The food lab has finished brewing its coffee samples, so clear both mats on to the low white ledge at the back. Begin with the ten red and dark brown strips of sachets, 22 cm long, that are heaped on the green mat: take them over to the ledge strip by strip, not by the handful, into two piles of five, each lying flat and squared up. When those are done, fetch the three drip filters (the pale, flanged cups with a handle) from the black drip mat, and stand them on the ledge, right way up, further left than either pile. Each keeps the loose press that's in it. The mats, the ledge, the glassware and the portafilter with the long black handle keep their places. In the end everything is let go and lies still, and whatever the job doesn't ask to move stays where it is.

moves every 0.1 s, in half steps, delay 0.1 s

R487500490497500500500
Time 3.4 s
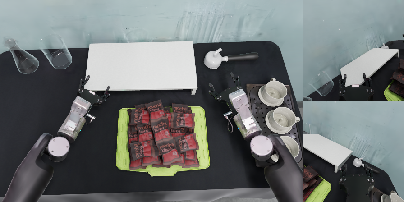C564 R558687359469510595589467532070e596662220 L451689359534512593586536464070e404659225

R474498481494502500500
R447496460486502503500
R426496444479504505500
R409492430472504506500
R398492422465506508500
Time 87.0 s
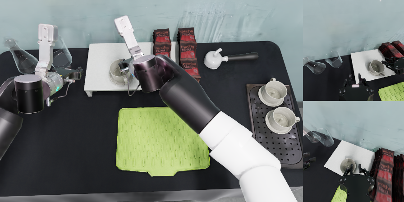C564 R479674373470568567591499541024e556637271 L433676365511568573599500485029e392637246

R574494413499506501500
R587508403500510503500
R598522403500512503500e602554434
R607526411499516501500e602540431
R617528426500518500500 L516502504
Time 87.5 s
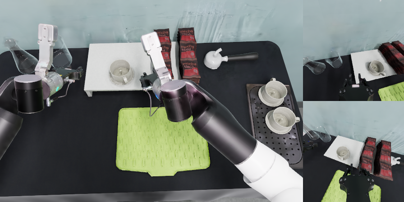C564 R503673352478566572595499531024e578649258 L433676365511568572599500485029e393637247

R620530435499518501500 L530504506
R626536446499520501500 L567508511500504500500e529510530
R629536454500520500500 L588512515e542516540
R631538458500520500500 L602510517499506499500
R632536463500522500500 L604510519499506499500
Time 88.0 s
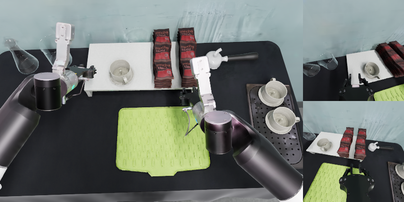C564 R535678342490563577599499513024e600650240 L448678368512568572599500484029e399640253

R632538463500522500500 L577508515
R631538461499520501500 L555506508
R633538461497520500500 L523502505
R633536461499520499500e552454425 L511500503
R631538461499518499500e548448429
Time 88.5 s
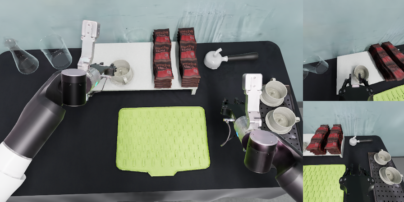C564 R569683335505560580600500494024e616641222 L459680370513569572598500483029e407642258

R631542458497518500500
R628540461496516502500 L504500498
R622536464496514499500 L504500498
R591530471496510499500
R562526476494506500500
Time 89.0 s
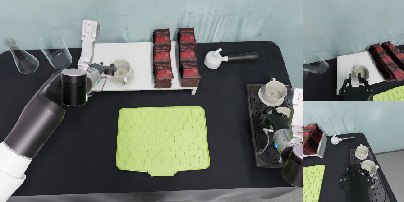C564 R598689329514559580599500483024e625627210 L459680370513569572598500483029e407643258

R529518484
R512512490
R501510493
R500508494
R500508494
R500508494
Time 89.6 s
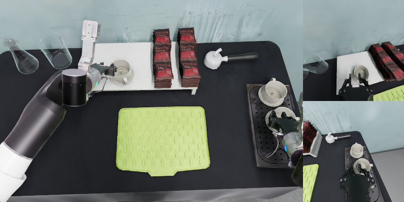C564 R601690327515560579598500482024e627623209 L459680370513569572598500483029e407643258

R501506496
R501504499
R501504499
hold
hold
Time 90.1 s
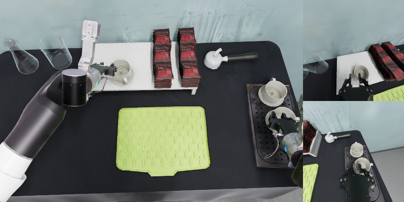C564 R601691327515561578598500481024e627622209 L459680370513569572598500483029e408643259

hold
L502506516
L505514530
L505534532
L505548530
L502548516
L500538503
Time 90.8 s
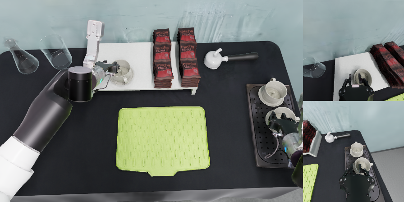C564 R601691327515561578598500481024e627622209 L461687376513568572598500483029e412642261

L499526499
L499520499
L500510500
L499506499
L499506499500502500471
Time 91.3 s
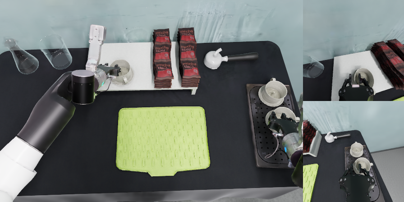C564 R601691327515561578598500481024e627622209 L461691376513568572598500483029e412643261

L499508499500502500471
L494506500500500500484
L493506499499498501495
L493506499
L496504499
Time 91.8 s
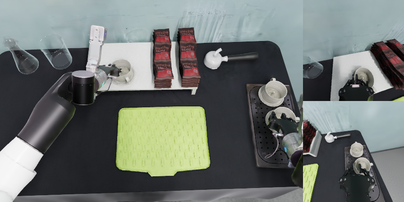C564 R601691327515561578598500481024e627622209 L461691377513568572598500482006e412643262

L492492503
L489478509
L463472545500496500496
L440470578501492499496
L425480594503488500496
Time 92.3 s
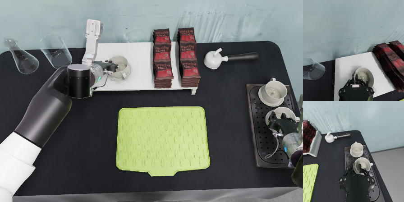C564 R601691327515561578598500481024e627622209 L454688384512569571599500484006e415639266

L426486598503486500496
L443490575501490501496
L463488553
L485492527
L496492510
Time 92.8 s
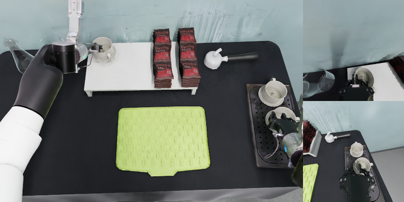C564 R601691327515561578598500481024e627622209 L442687399507569572600500490006e422630275

L503494503
L503494503
L503494503
L503494503
L503494503
L503496503
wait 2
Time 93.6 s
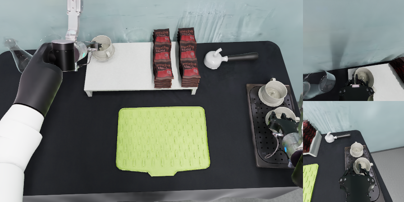C564 R601691327515561578598500481024e626623209 L442687400507568573600500490006e423630276

hold
hold
R502506513 L499512499
R505514527 L501524499
R505530527 L501522496
R503542523 L501514496
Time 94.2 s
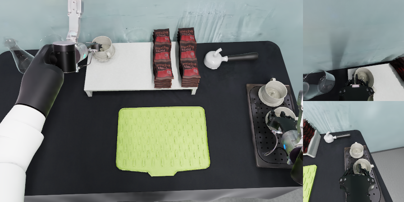C564 R602694330515560578598500481024e625627210 L442689400507568573600500490006e424630276

R499544510 L500506500500500500521
R499534504 L500506500500500500521
R500522500 L500506497499500499516
R500514500 L500504497
R500506500 L498492496
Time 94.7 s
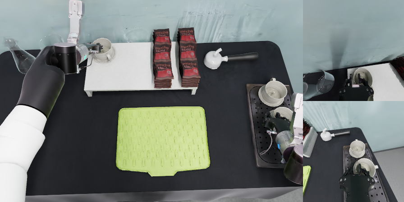C564 R602702332515561578598500481024e622633211 L442690400507568573600500490025e423630275

L496478496
R500502500501498499476 L481450482500500500540
R500504500501498499476 L469432468500500500540
R501504499500500500487 L446440441501502501532
R500504497500500500495 L431456415501504501513
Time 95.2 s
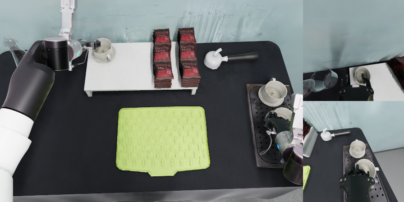C564 R602702332515560579598500482006e622634211 L438677393508568573599499489065e412630268

R500504497500500500495 L414482399499504501504
R500504497500500500495 L414494396499504501500
R494492497 L420504402
R490478499 L425506407500504503500
R455462501500496500495 L446504432
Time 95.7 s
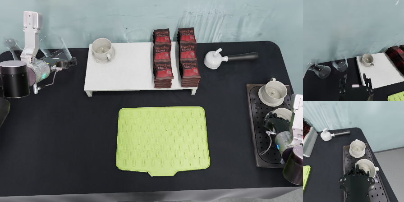C564 R601702331515561578598500481006e621635212 L419675369511568573599499486069e390630249

R422450506501492499495 L459504453
R383456510503486503495 L485502478
R364470512503482503495 L493502490
R357478511503478503495
R355478511504476504495
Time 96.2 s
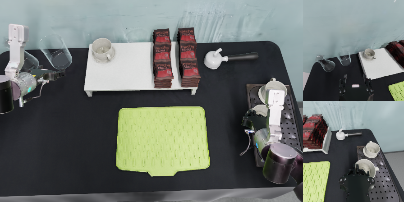C564 R575695332506562578600499494006e617641216 L414675363510568572599500485069e384627241

R357478511504474501495
R356478509503472503495
R357476511503472503496
R357476511503472503496
R359478509503470503496
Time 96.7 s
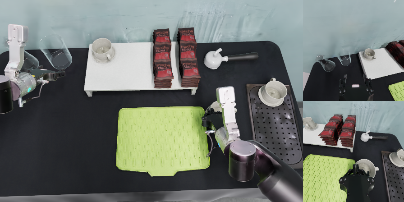C564 R539693332486562577598500518006e606651227 L414675363510568572599500485069e384627241

R360480511504470501496
R363480511504470501496e438528551
R362480509503468503496e435522554
R360480508503470503496
R362480509501470501496
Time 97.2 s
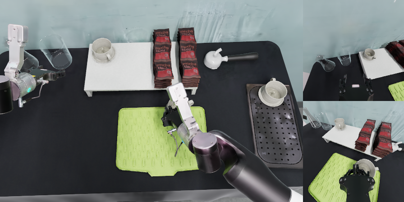C564 R505691333465561571590500545005e591657240 L414675363510568572599500485069e384627241

R360478511501470501496
R363476513504472501496
R365478523504474501496
R368480535503476500496
R384480567503478500496
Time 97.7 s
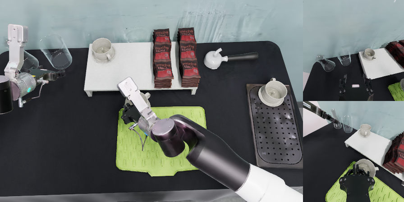C564 R470689337448562559576501566005e572653256 L414675363510568572599500485069e384627241

R396478592504480501496
R436478613504484501496
R461482617503486500496
R490486598504494498496
R495484567
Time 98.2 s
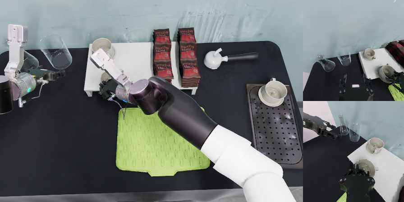C564 R454687360439561551565501576005e554640271 L414675363510568572599500485069e384627241

R498490531
R499492513
R497494503
R497494503
R497492503
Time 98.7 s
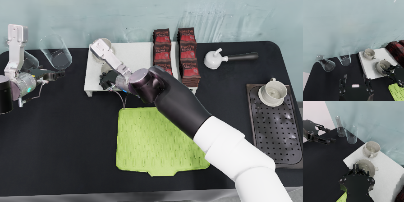C564 R454687364439561551565501576005e549635273 L414675363510568572599500485069e384627241

R499492501
R499494501
hold
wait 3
R493502504
R485506507
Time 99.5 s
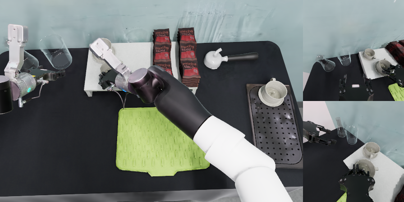C564 R454686364439560552565501576005e548635273 L414675363510568572599500485069e384627241

R485512505
R489518500
R497516500
R500510497
R500508497499500499521
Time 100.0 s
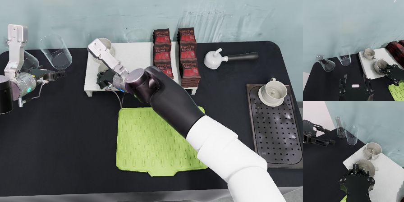C564 R452689365439560552565501576005e544634272 L414675363510568572599500485069e384627241

R500508497499500499521
R500506497499500499516
R500506497
R503490497
R506474497
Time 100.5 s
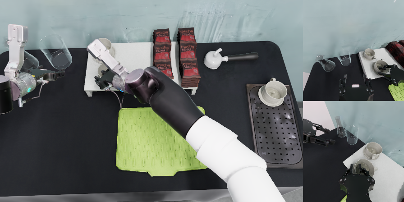C564 R452689365440561551565501576025e548634273 L414675363510568572599500485069e384627241

R534456488
R562450476e602504506
R599472462500506500500e630522488
R625494453500512497500
R632506443497516500500
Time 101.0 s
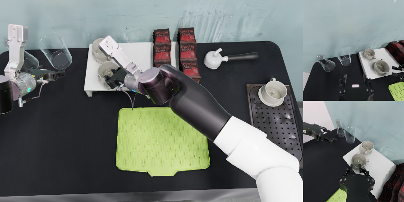C564 R469680358442561554568500573025e567637270 L414675363510568572599500485069e384627241

R632506443497520500500
R633508447497522500500
R633510450496524499500
R638514460494526497500
R636512467496526499500
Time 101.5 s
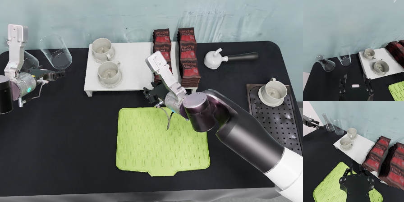C564 R502680346455562564582501557025e593644254 L414675363510568572599500485069e384627241

R641516477496528499500
R642518484496530499500
R643520495494530497500e551496435
R642520502494530497500e542492441
R640522506496530499500
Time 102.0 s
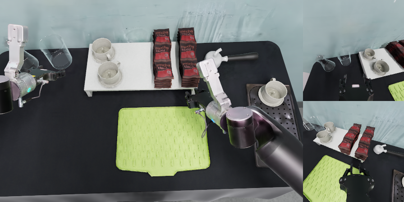C564 R538683344473565571594502534025e608643239 L414675363510568572599500485069e384627241

R639522511497528497500
R642524513496528496500
R643522515494526497500
R643520515496524499500
R646520515497524497500
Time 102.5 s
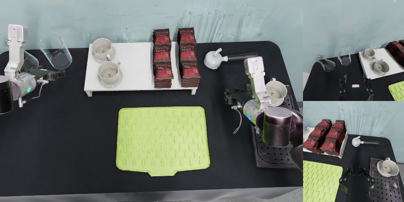C564 R572688348490567574599501512025e616638230 L414675363510568572599500485069e384627241

R636520511497520497500
R628518511496518499500
R596514509499512499500
R565508507500506500500
R531504502
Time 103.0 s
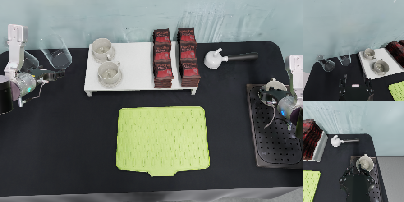C564 R598692351499568573600501500025e620633227 L414675363510568572599500485069e384627241

R516500501
hold
hold
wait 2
R502508513
R502514527
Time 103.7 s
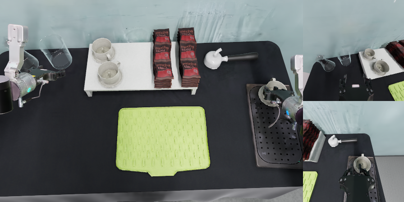C564 R601692352501568573600500499025e619634228 L414675363510568572599500485069e384627241

R498534528
R496546524
R496546513
R496538504
R496524499
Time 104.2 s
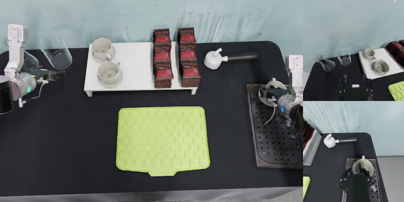C564 R601700357500568573600500499025e616637232 L414675363510568572599500485069e384627241

R494518497
R496512499
R497510497
R497506497499500499476
R497508497499500499476
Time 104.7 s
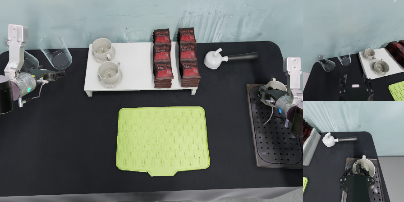C564 R602702357501568573600500499014e615638232 L414675363510568572599500485069e384627241

R496506499500500500486
R496504499
R496506499
R496506499
R493490496
R490476493
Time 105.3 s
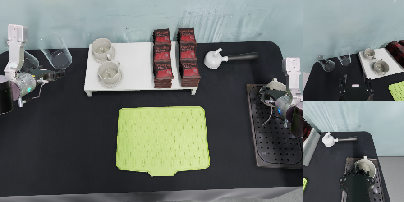C564 R601703356501569573600500499005e616638232 L414675363510568572599500485069e384627241

R463460481500496500496
R437448470503494500496
R403460454501490501496
R385474444501486501496
R375484440501482501496
